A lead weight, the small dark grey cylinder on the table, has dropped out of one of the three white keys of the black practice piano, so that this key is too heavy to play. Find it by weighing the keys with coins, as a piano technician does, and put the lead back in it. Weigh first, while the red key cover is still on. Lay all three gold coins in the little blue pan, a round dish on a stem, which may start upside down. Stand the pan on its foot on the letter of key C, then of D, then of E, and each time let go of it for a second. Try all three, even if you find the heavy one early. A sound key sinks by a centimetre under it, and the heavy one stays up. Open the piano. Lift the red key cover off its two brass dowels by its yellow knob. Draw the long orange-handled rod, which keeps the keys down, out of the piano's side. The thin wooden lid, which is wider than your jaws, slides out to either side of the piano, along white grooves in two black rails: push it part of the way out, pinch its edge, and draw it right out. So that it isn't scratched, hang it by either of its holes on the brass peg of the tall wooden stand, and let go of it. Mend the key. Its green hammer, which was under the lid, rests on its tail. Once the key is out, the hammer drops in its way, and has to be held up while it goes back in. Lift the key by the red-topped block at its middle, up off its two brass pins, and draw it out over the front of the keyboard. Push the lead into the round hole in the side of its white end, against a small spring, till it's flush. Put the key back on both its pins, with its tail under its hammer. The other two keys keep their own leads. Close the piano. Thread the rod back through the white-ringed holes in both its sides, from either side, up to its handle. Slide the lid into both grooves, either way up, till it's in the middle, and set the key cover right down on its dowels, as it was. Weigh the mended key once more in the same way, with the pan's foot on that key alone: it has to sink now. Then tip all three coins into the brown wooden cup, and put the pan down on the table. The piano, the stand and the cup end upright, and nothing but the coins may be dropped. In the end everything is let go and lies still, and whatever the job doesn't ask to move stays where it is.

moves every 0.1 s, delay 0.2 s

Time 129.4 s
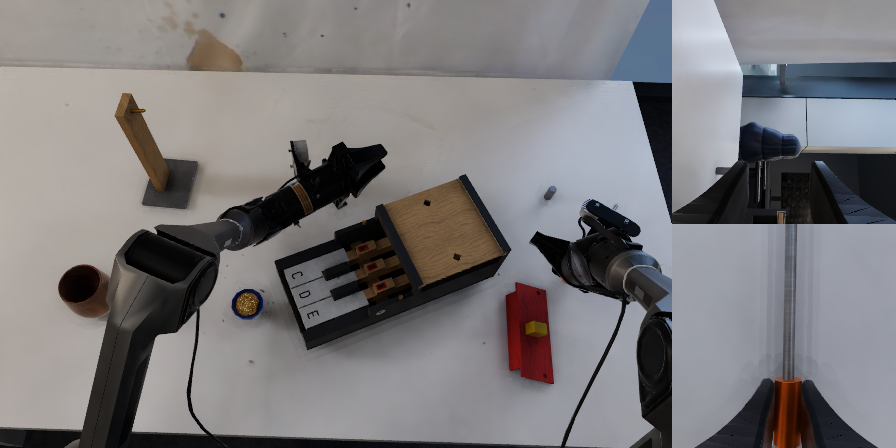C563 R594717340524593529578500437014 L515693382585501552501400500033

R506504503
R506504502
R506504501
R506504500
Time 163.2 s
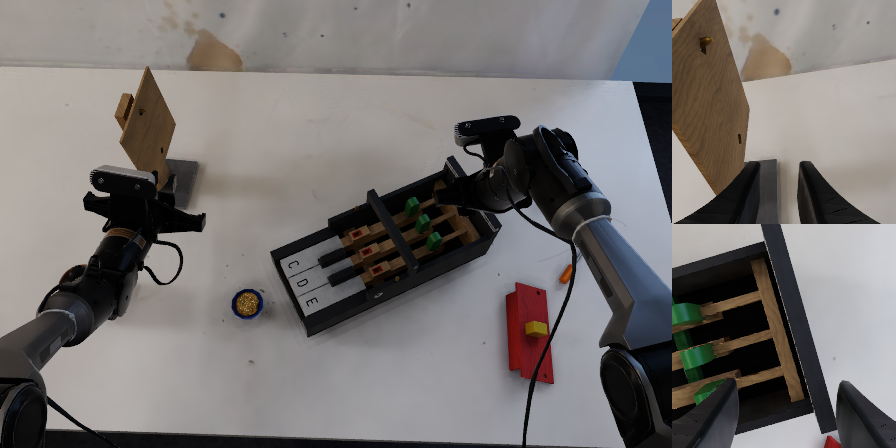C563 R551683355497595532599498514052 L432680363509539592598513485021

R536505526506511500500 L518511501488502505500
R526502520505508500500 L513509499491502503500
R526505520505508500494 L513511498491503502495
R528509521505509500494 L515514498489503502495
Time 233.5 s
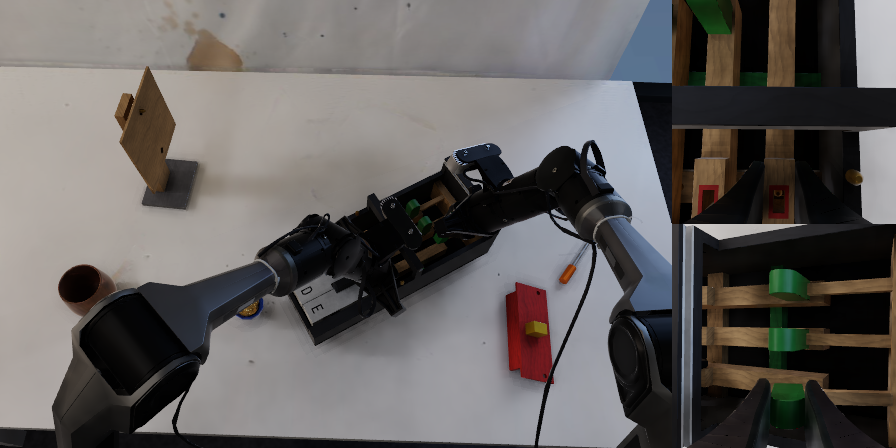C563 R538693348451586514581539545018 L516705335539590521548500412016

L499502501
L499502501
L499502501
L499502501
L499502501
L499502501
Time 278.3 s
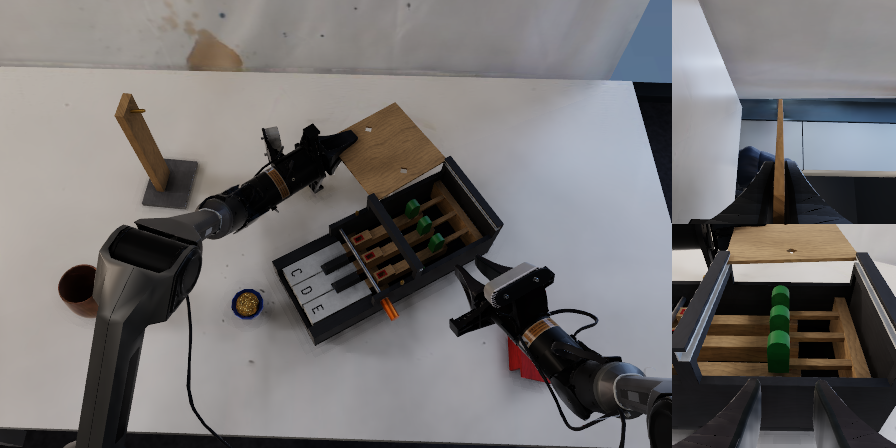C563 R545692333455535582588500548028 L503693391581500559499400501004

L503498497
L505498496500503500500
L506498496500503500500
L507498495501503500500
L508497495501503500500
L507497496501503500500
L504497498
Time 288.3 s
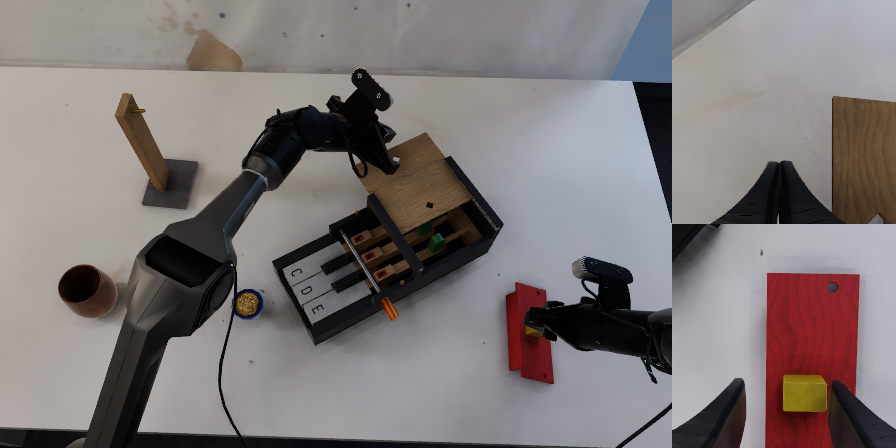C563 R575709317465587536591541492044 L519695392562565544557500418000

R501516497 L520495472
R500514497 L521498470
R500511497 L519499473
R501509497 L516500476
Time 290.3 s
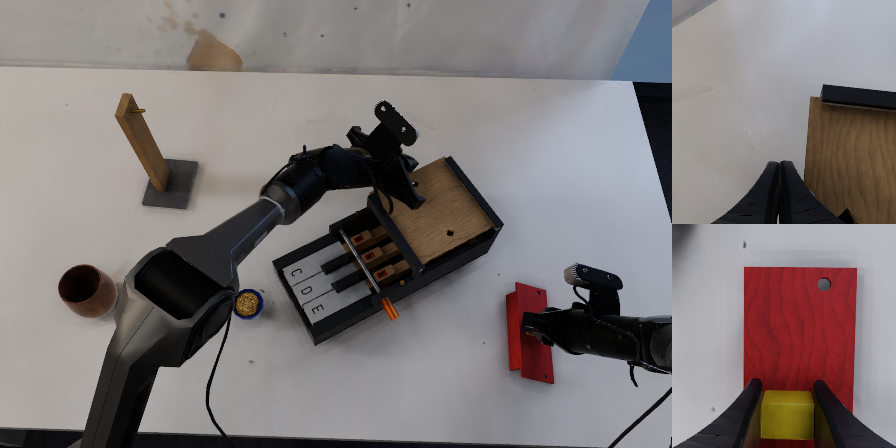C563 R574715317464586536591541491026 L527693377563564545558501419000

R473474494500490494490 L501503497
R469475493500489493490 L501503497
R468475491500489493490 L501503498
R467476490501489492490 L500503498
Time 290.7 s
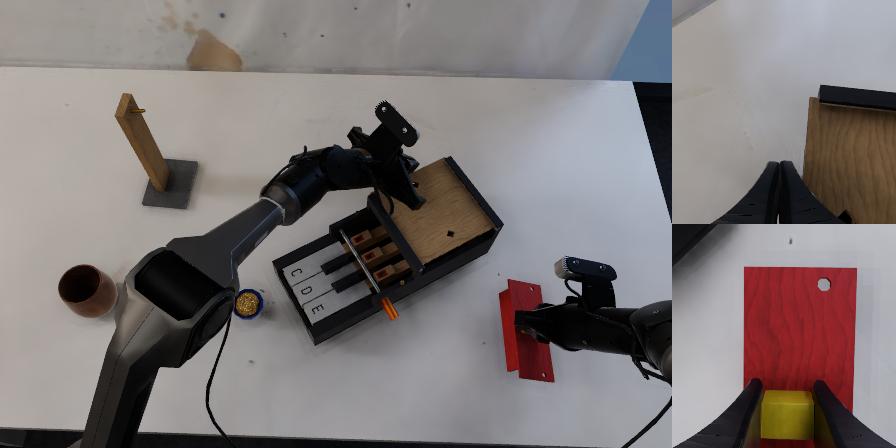C563 R568707315466588532593537498026 L528693377563563545558501419000

R472479492502491493490 L500503498
R471479492502491493490 L501503498
R469478491503490492490 L501503498
R475481493503492493490 L500503498
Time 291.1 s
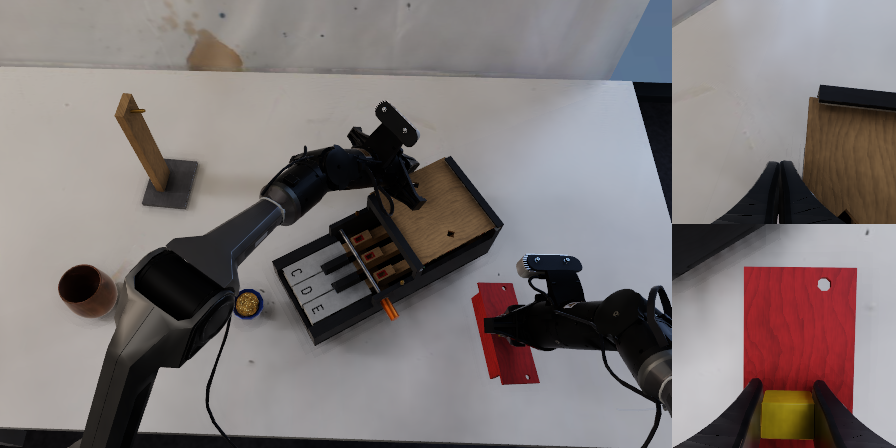C563 R557700312469591528595529511026 L528693377563563545558501419000

R474480493503492493490 L500503498
R471479492503491493490 L501503498
R476481494503493495490 L501503498
R475481494504493494490 L501503498
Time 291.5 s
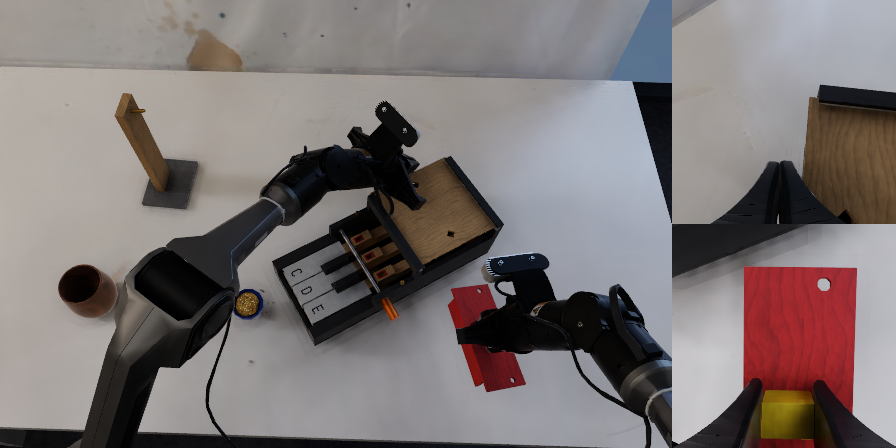C563 R547695309473593524595522522026 L528693377563563545558501419000

R471480493505491493490 L501503498
R475482495505493495490 L500503498
R476483497505494495490 L500503498
R477485499505494495490 L500503498
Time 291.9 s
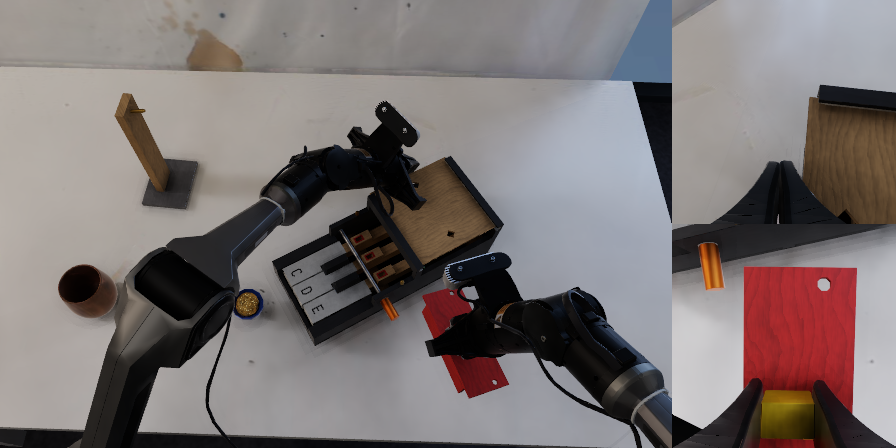C563 R538691306477595523593514533026 L528693377563563545558501419000

R476486499505493495490 L501503498
R480490500504495495490 L500503498
R483493501503496496490 L500503498
R486495503503497497490 L500503498
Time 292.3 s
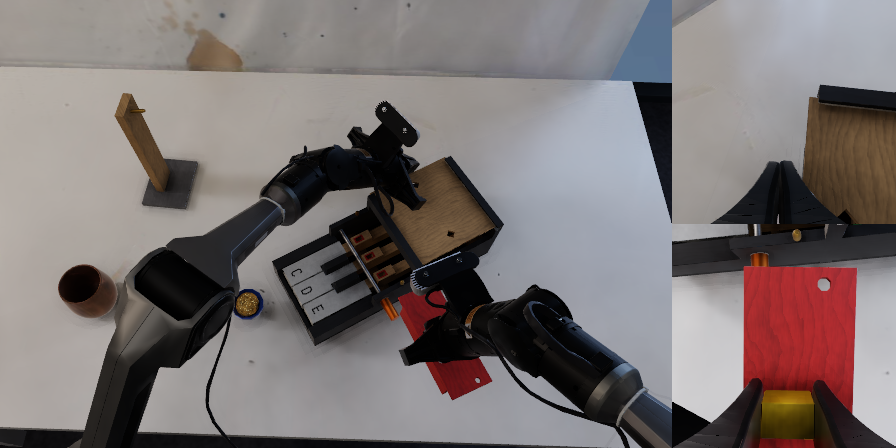C563 R530687305480595525591508541026 L528693377563563545558501419000

R488496504503498497490 L500503498
R489496504503498498490 L500503498
R490496504503498498490 L501503498
R491496504503498498490 L500503498
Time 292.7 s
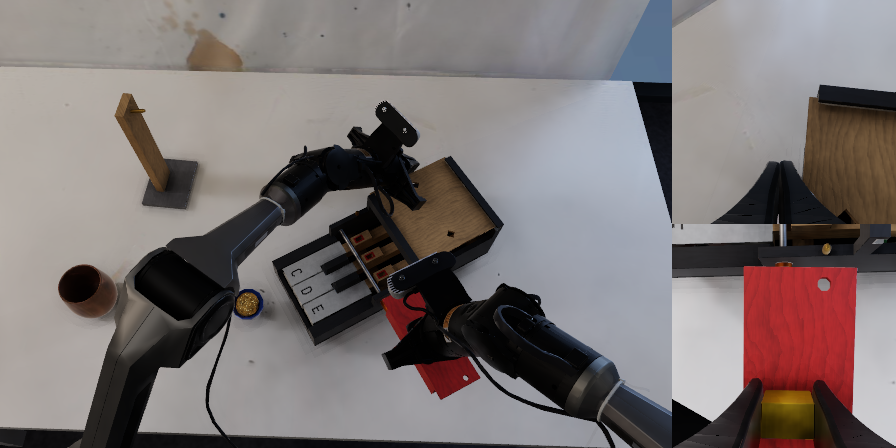C563 R525686305483595525589504546026 L528693377563563545558501419000

R491496504502499498490 L500503498
R493496504 L500503498
R495496504 L500503498
R498496503 L500503498
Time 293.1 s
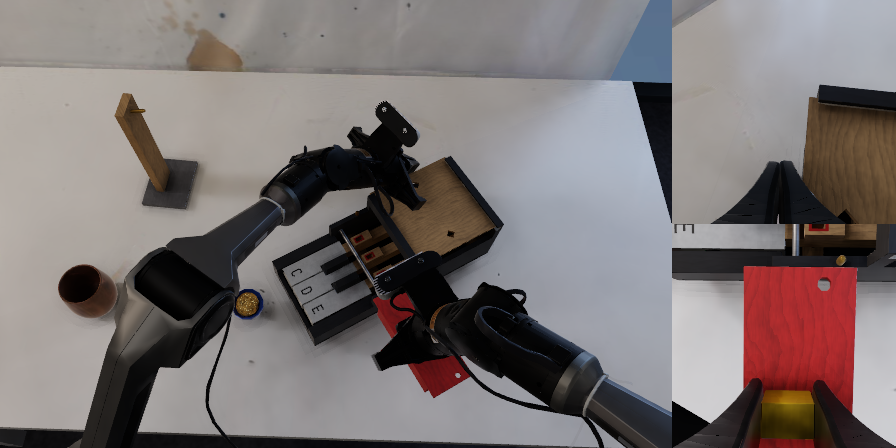C563 R523686305485595526588501548026 L528693377563563545558501419000

R499496503 L500502499
R499496503 L500503499
R499496503 L500502499
R499496503 L500502499
R499497503 L500502499
R499497503 L500502499
R499497503 L500502499
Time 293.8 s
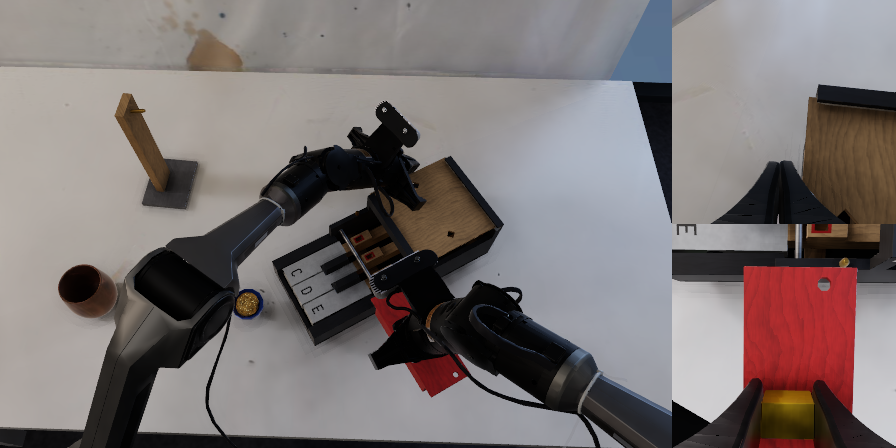C563 R522686306485596525588501548026 L528693377563563545558501419000

R499497503 L500502499
R498497503 L500502499
R499497502 L500502499
R499497502 L500502499
R499498502
R499498502 L500502499
R499498502
R499497502
R499497502
R499498502
R499498502
R499498502
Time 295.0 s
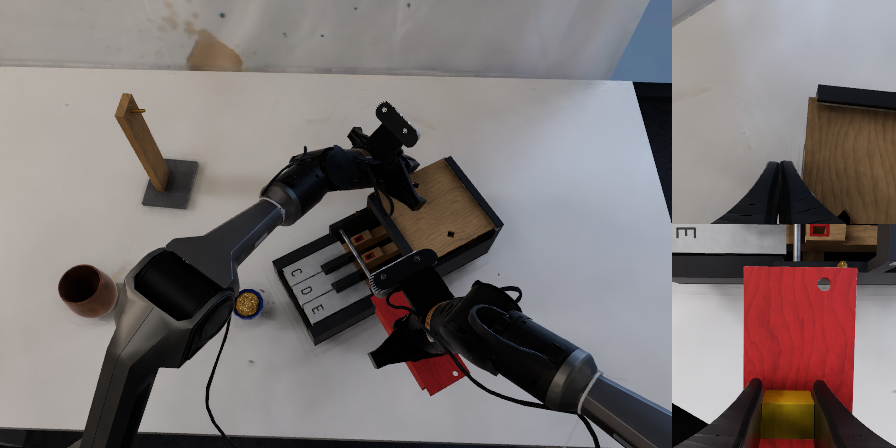C563 R522685306485595526588500548026 L528693377563563545558501418000

R499498502
R499498502 L501501498
R499498502 L502501496
R499498501 L502501496
L502501497
L501501499
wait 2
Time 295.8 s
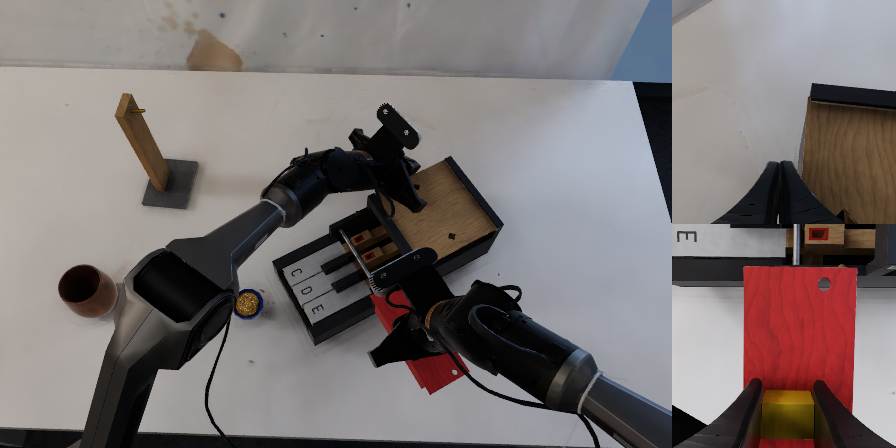C563 R522685306485595527588500548026 L528693376563564545558501418000

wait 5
L496501508497498498500
L491501517493497496500
L491502520488495492500
L490502521484492489500
L492500520483490487500
L494496521483489486500
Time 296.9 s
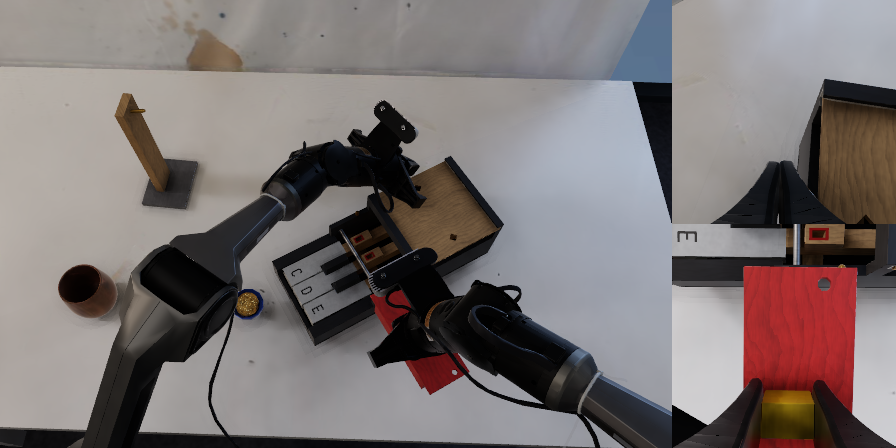C563 R522685306485595527588500548026 L528696378564566540559491420000

L497496519484489485500
L498495519484488485500
L498493520485488484500
L498493521485487484500
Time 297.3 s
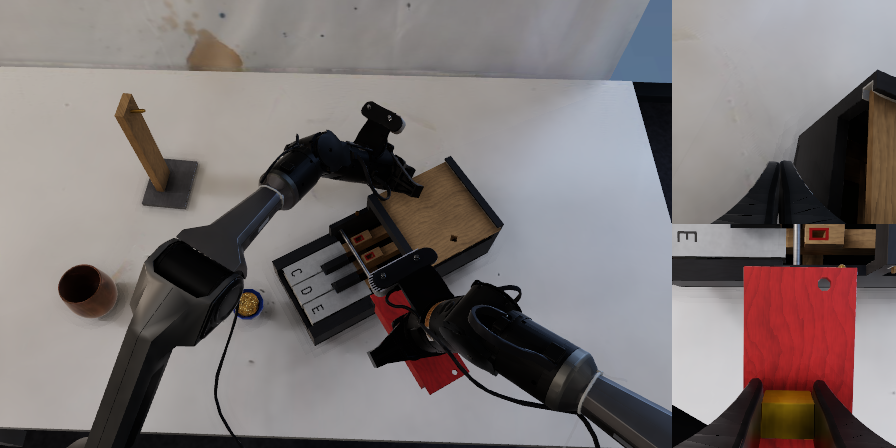C563 R522685306485595527588500548026 L528702379567568530564467430000

L498493521485487485500
L499493520485487485500
L500494518484487485500
L501494517484487485500
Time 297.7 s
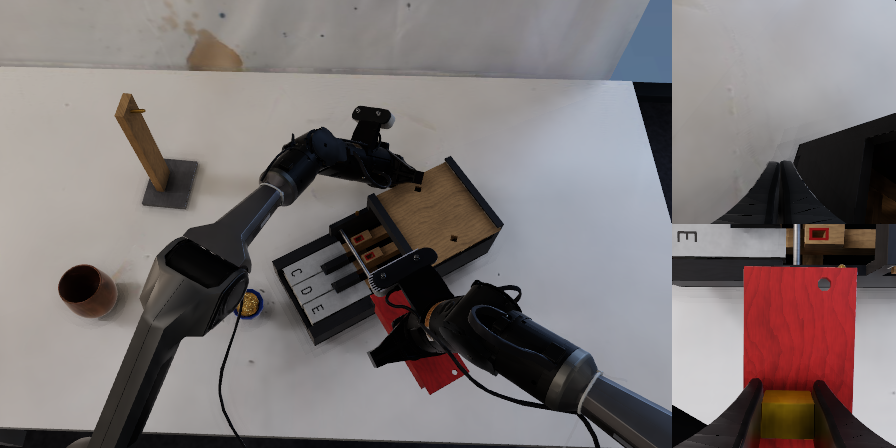C563 R522685306485595527588500548026 L529707381572565524566446448000

L502494515485487486500
L504494514485487486500
L505493512487488488500
L505491511489490489500
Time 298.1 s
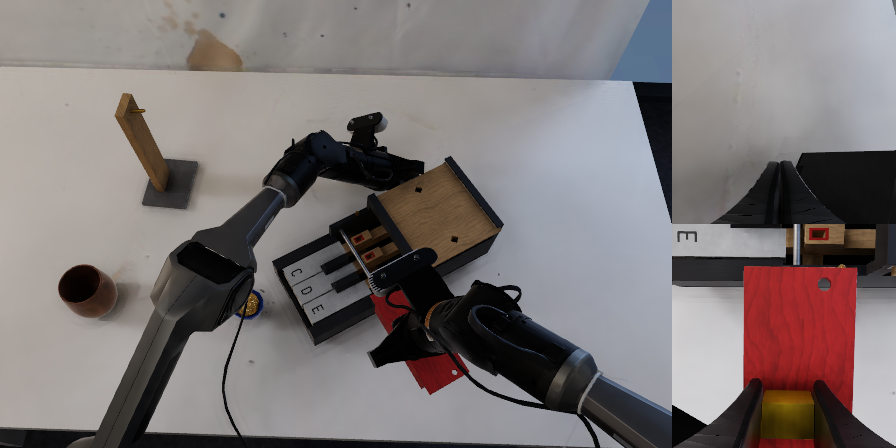C563 R522685306485595527588500548026 L531712382576561519564430470000

L504488511492491491500
L504486510495493492500
L502483511499495493500
L502482511499495493500
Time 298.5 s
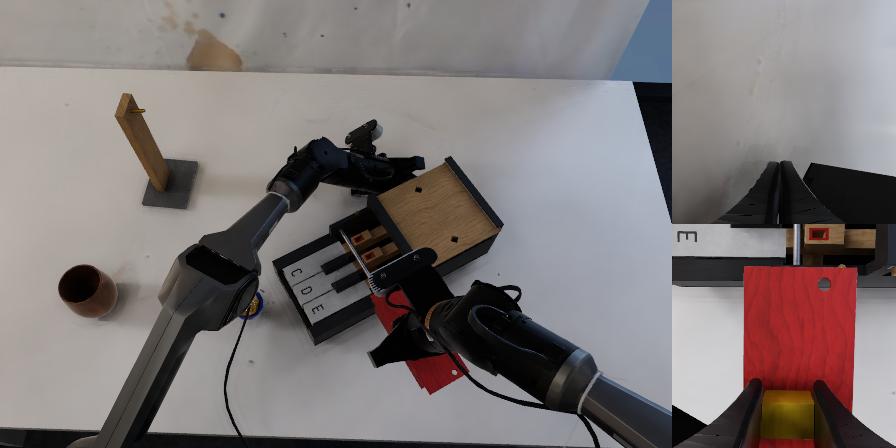C563 R522685306485595527588500548026 L533716382579559518561422488000

L503485510499495494500
L503487509497495494500
L504490508497495494500
L502490508498496495500
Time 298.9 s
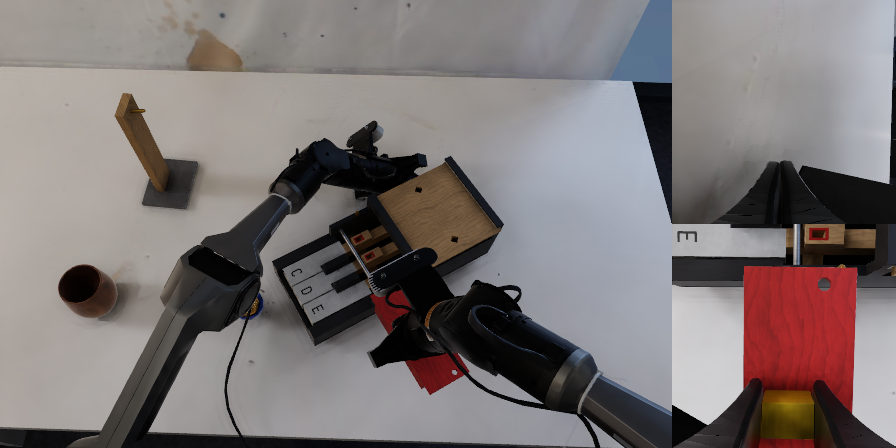C563 R522685306485595527588500548026 L535716382580557517559419494000

L500490508500497496500
L499491508501497497500
L498491508502498497500
L498492508502498498500
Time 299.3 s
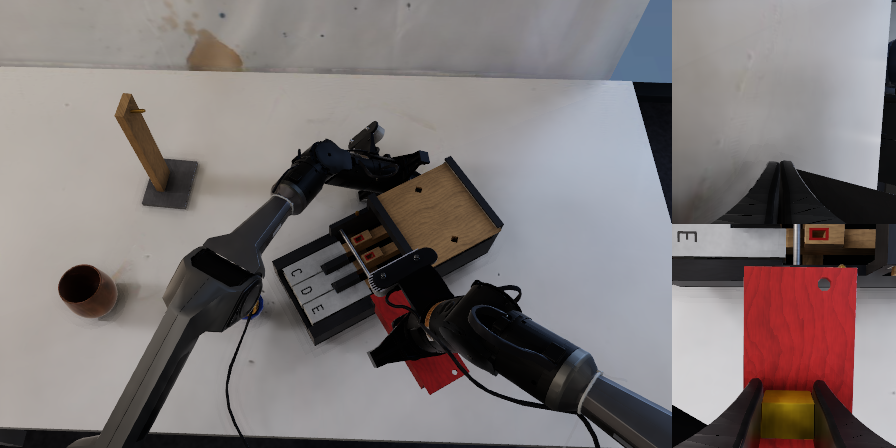C563 R522685306485595527588500548026 L536715382581556517557418498000

L497492509502498498500
L497492509502498498500
L497492509502498498500
L497492509502498498500
L497492509502498498500
L497492508502498498500
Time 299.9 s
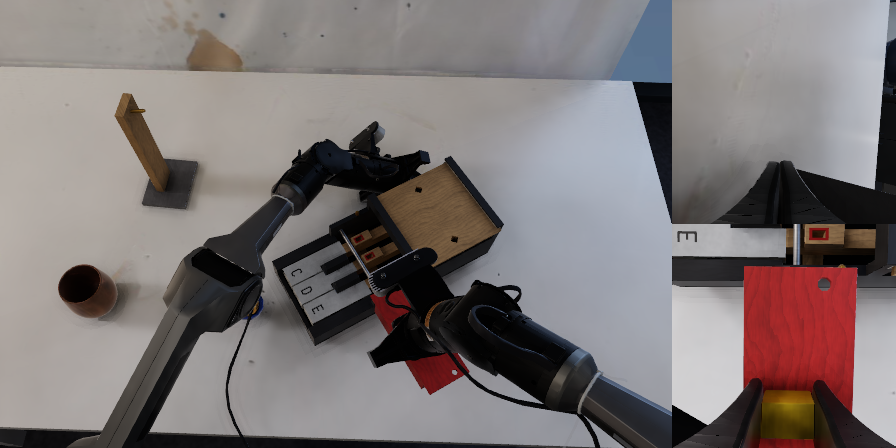C563 R522685306485595527588500548026 L537715382582555517556417499000

L497493507
L497494506
L497494505
L497494505
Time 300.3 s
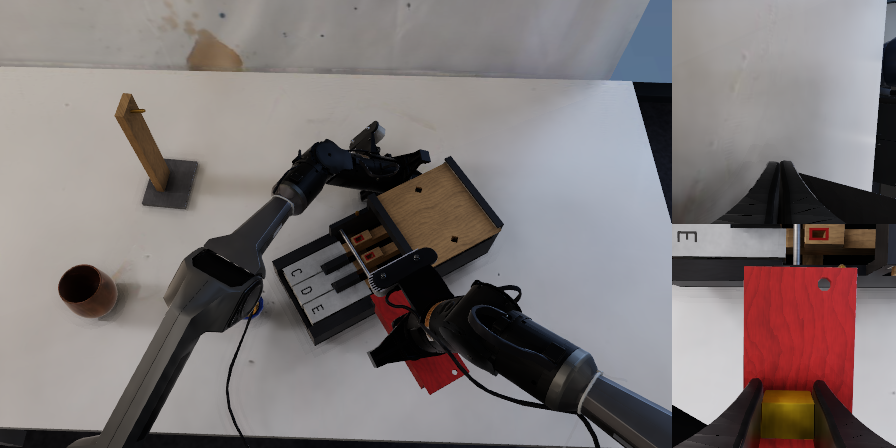C563 R522685306485595527588500548026 L537715382582554517555417499000

L497495505
L497495505
L497494505
L497494505
L497494505
L497494505
L497494505
L496490504502500495500
L496485503503501490500
L497482502504502487500
L497481502504502485500
